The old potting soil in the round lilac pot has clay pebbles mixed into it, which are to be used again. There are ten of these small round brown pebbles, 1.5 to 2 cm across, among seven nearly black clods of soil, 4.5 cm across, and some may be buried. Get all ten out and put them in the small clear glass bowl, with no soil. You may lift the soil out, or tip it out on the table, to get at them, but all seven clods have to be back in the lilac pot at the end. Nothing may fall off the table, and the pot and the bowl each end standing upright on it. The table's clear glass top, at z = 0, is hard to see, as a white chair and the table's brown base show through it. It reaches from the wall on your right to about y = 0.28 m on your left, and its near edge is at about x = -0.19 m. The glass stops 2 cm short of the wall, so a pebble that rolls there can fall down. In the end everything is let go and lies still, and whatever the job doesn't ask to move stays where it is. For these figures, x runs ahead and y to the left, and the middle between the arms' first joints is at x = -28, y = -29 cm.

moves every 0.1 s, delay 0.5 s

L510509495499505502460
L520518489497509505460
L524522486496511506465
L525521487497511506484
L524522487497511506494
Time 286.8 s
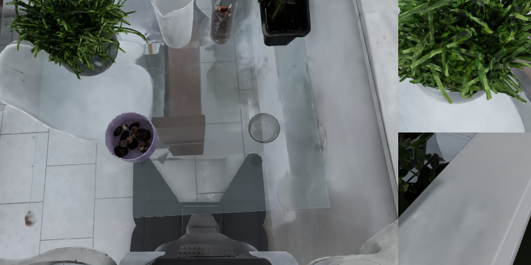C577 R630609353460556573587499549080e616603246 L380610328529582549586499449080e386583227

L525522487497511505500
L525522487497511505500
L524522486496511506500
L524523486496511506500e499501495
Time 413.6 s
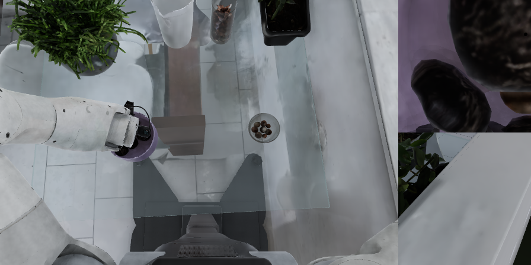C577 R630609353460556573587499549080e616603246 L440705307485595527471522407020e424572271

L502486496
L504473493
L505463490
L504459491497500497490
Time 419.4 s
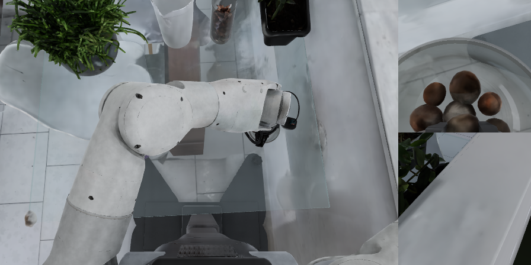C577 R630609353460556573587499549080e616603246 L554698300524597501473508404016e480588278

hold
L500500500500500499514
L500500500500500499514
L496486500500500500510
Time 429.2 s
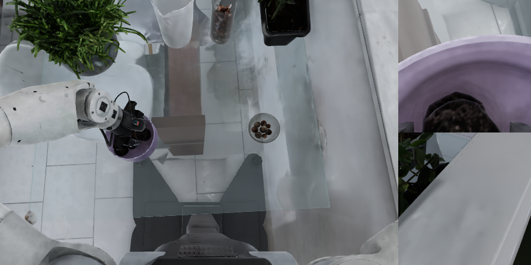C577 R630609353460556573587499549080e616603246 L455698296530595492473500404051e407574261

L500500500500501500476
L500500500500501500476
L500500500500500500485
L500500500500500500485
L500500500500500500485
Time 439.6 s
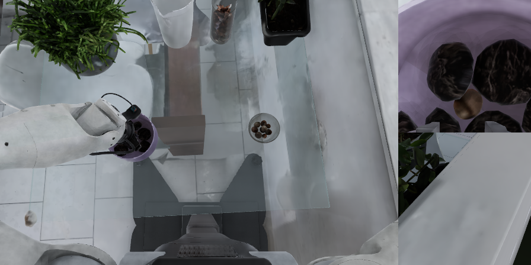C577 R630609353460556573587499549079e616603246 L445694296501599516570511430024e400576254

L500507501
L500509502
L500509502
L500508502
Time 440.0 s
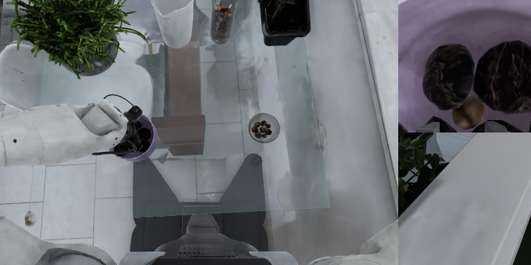C577 R630609353460556573587499549079e616603246 L445698297501599516570511430024e402578256

L500507501
L500506501
L500505501
L500505501
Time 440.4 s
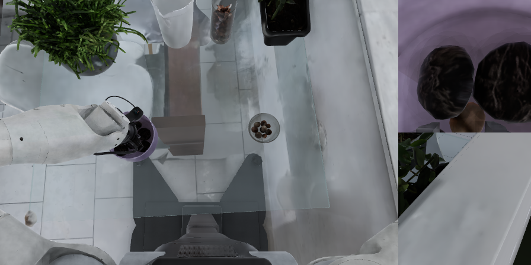C577 R630609353460556573587499549079e616603246 L445702297501599515570511430024e403579258

L500506500
L501504500
L500502499
hold
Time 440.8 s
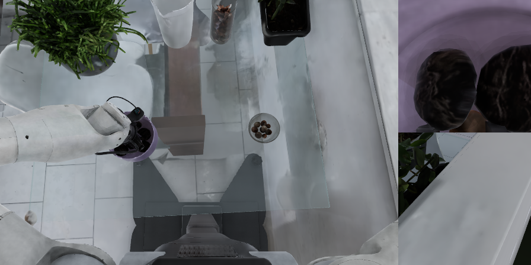C577 R630609353460556573587499549079e616603246 L445704298500599516570511430024e403581259

hold
hold
L500501500500500500485
L500501500500500500485
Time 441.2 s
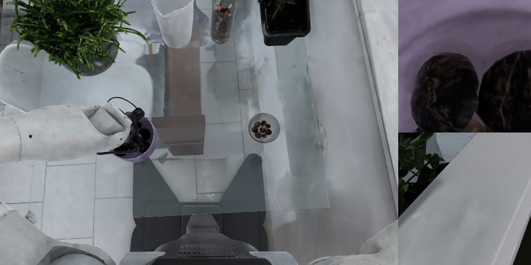C577 R630609353460556573587499549079e616603246 L445706298500599516570511429024e404582260

L500500500500500500492
L500500500500500500492
L500500500500500500492
L500493499
L500485498
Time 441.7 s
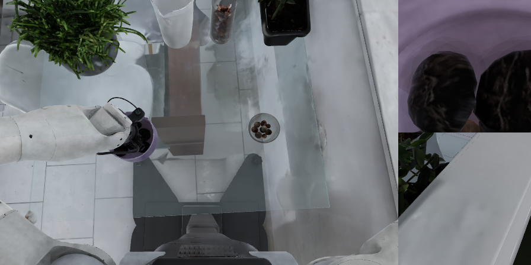C577 R630609353460556573587499549079e616603246 L445706298501599516570511429017e404582260

L500471496
L501462495
L501458496498500500490
L500458495495500500490
L499457496491500500490
L499457496488500500490e515465493
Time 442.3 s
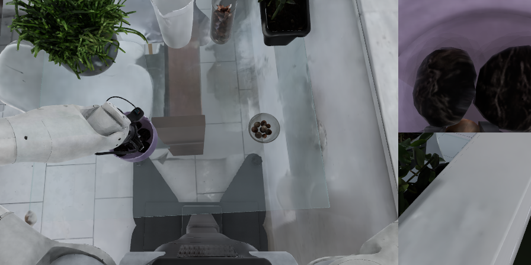C577 R630609353460556573587499549079e616603246 L445702297500599515570511429017e403579258

L499473503495500500490e514473499
L496490505
hold
hold
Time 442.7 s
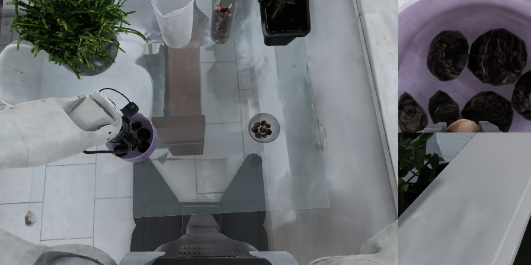C577 R630609353460556573587499549079e616603246 L445686293500600507570505429017e400571251

hold
L515501501500501499490
L529503502500503498490
L535504502500504498490e529487523
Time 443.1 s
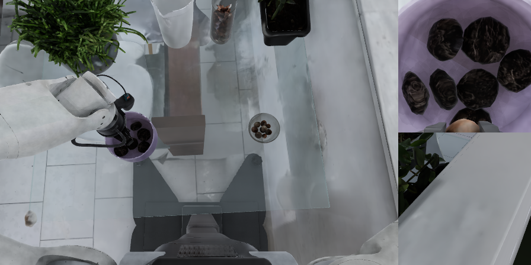C577 R630609353460556573587499549079e616603246 L444677293500600500570500428017e404564249

L535504502501503498490e533486522
L532504503501504499490
L533504502500504498490
L535504502500503498490
L535504503501503498490e527498517
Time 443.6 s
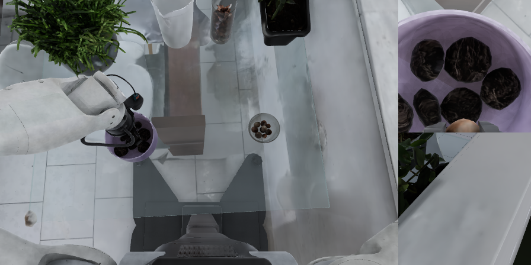C577 R630609353460556573587499549079e616603246 L453678294502600500568499427017e408563253

L535504503501504498490e527498516
L534503503500504498490
L535504503500503498490
L536504503501503498490
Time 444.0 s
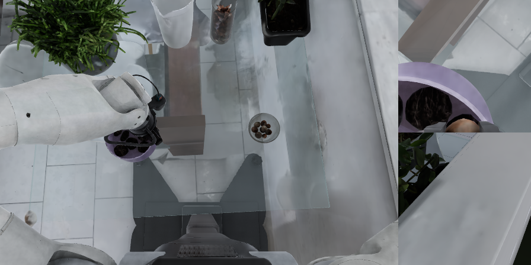C577 R630609353460556573587499549079e616603246 L468679295505600501564497424017e420560262

L536504502501503497490
L535504502500503497490
L535504503500503498490
L536503503501503498490
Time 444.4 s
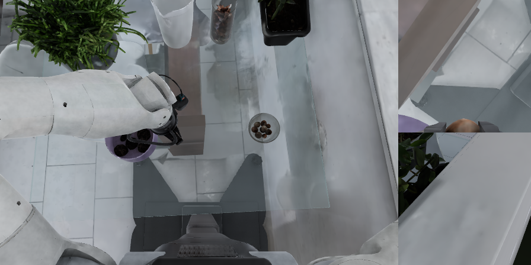C577 R630609353460556573587499549079e616603246 L481681295508600501561496421017e429560267

L536503502501504498490
L536504502500504498490
L536504502500503497490
L535504502500503497490
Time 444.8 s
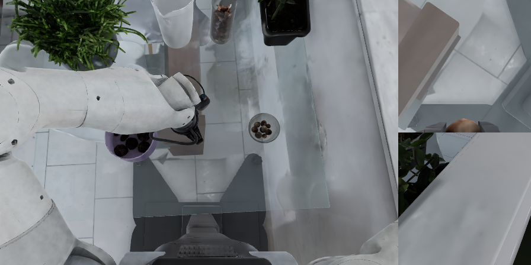C577 R630609353460556573587499549079e616603246 L495682296511599502557495418017e438562272

L536503502500503497490
L536503502500503498490
L536504502500503498490
L536504502500503498490
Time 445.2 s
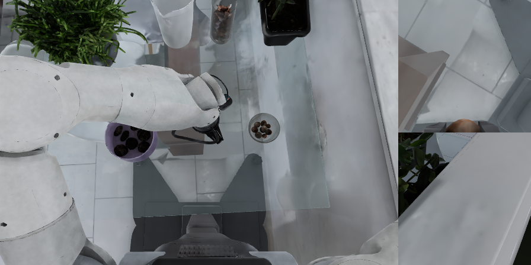C577 R630609353460556573587499549079e616603246 L510684297514599502553494415017e448566276

L535504501500503497490
L536504501501503497490
L535507502501503498490
L534509502500503498490
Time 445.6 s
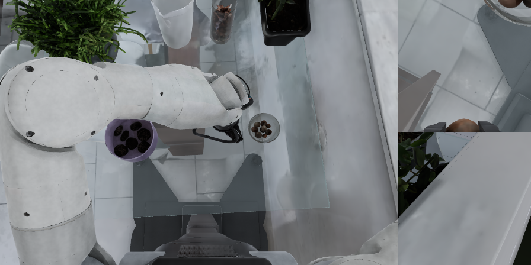C577 R630609353460556573587499549079e616603246 L526685299518598502548493412017e458571278

L520506501
L516508501500501499490e516507498
L518511501500502499490e518509497
L517513501500502499490
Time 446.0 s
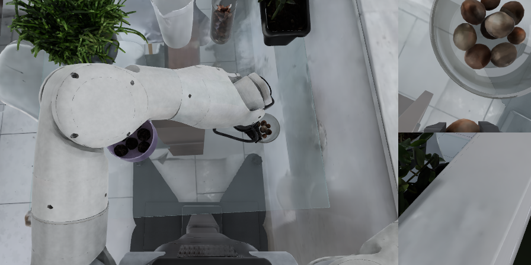C577 R630609353460556573587499549079e616603246 L540687299521598502543493410017e467576279

L509508502
L505508501
L505510501
L505510500
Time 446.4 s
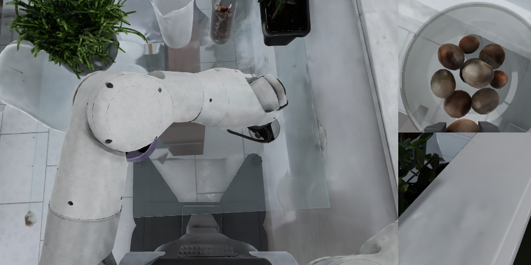C577 R630609353460556573587499549079e616603246 L548690299523597501541492409017e474580278

L504508500
L503507500
L503506500
L503505500
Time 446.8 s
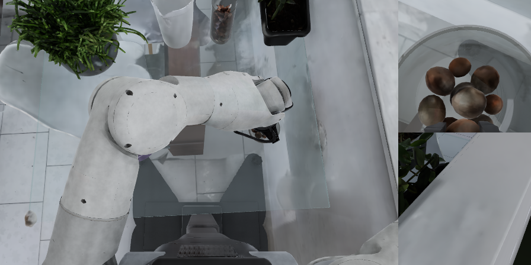C577 R630609353460556573587499549079e616603246 L552694300524597501540491409017e478584278

L502505501
L502505501
L502504500
L501503500
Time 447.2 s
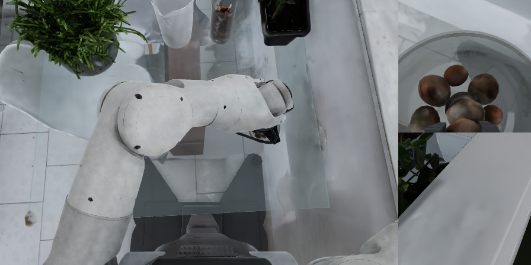C577 R630609353460556573587499549079e616603246 L554697300524597501540491409017e480586278

hold
hold
hold
hold
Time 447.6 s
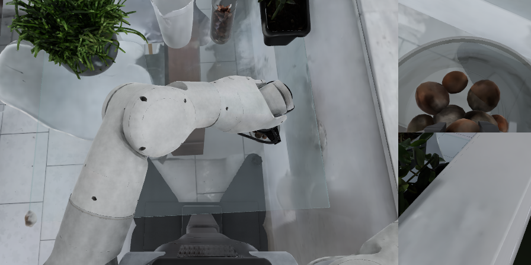C577 R630609353460556573587499549079e616603246 L555698300524597501540491409017e481588278

L500500500500500500514
L500499500500500500510
L496484500500500500506
L492469499
L491461501
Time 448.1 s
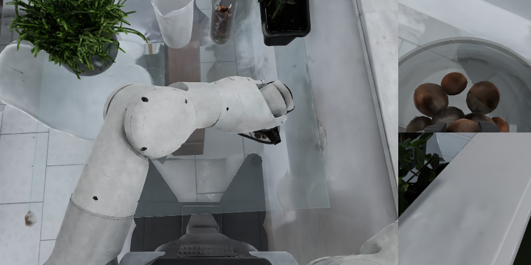C577 R630609353460556573587499549079e616603246 L555699300524597501540491409017e481588278

L492461500
L492461500
L491461500
L491462500
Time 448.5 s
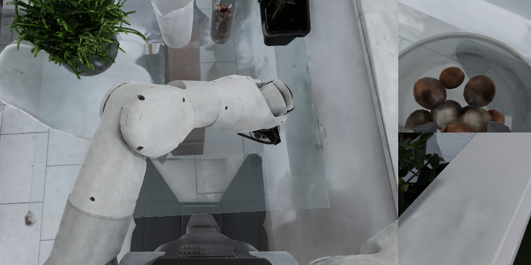C577 R630609353460556573587499549079e616603246 L553693300524597501540491409027e479584278

L492462500
L496476500
L499491500
L499499498
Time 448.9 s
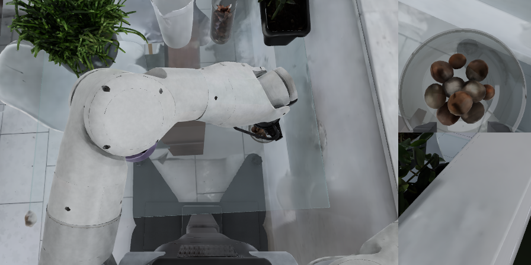C577 R630609353460556573587499549079e616603246 L549678299524597501540491409027e473573276

hold
hold
hold
hold
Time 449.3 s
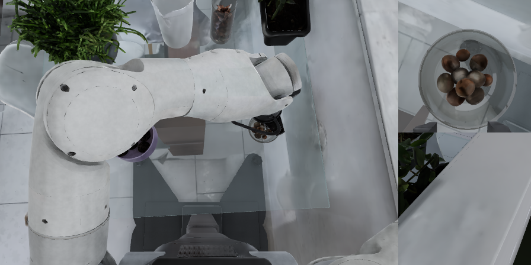C577 R630609353460556573587499549079e616603246 L547669300524597502540492409027e469566275

hold
hold
hold
hold
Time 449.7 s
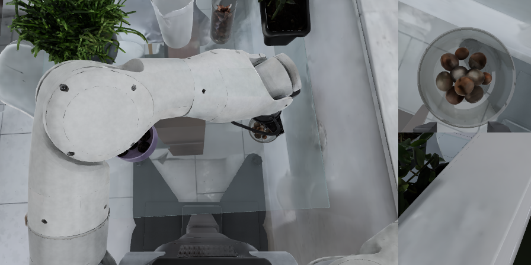C577 R630609353460556573587499549079e616603246 L547669300524597501540492409027e469566275

hold
hold
hold
hold
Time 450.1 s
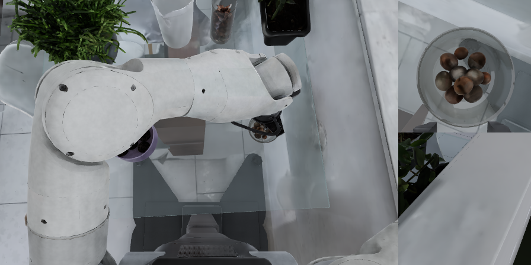C577 R630609353460556573587499549079e616603246 L547668300524597501540491409027e469566275

hold
hold
hold
hold
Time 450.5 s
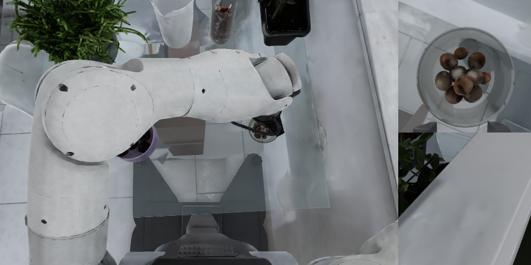C577 R630609353460556573587499549079e616603246 L547668299524597501540491409027e469566275

done
